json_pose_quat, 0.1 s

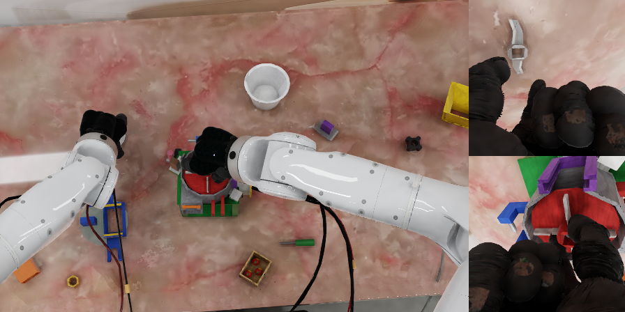R 440 -1 166, -19 18 -97, -74 -68 2, 21, tips 14 -129 196, 9 -164 196, 8 -122 129, 21 -120 123, 32 -118 111. L 565 205 52, 3 -14 -99, 99 16 0, 40, tips -13 117 191, -13 172 194, -1 122 126, 9 123 120, 18 125 100. Camera 79 -20 1214, 34 -3 -94, -9 -100 0
{"right": {"position": [0.440, -0.001, 0.166], "rotation": [0.044, -0.907, 0.401, 0.125], "gripper": 0.021, "thumb": [0.014, -0.129, 0.196], "index": [0.009, -0.164, 0.196], "middle": [0.008, -0.122, 0.129], "ring": [0.021, -0.120, 0.123], "little": [0.032, -0.118, 0.111]}, "left": {"position": [0.565, 0.205, 0.052], "rotation": [0.054, 0.648, 0.759, -0.043], "gripper": 0.040, "thumb": [-0.013, 0.117, 0.191], "index": [-0.013, 0.172, 0.194], "middle": [-0.001, 0.122, 0.126], "ring": [0.009, 0.123, 0.120], "little": [0.018, 0.125, 0.100]}}

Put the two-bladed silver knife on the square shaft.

{"right": {"position": [0.439, -0.001, 0.156], "rotation": [0.043, -0.906, 0.401, 0.127], "gripper": 0.012}, "left": {"gripper": 0.039, "middle": [-0.001, 0.122, 0.125]}}
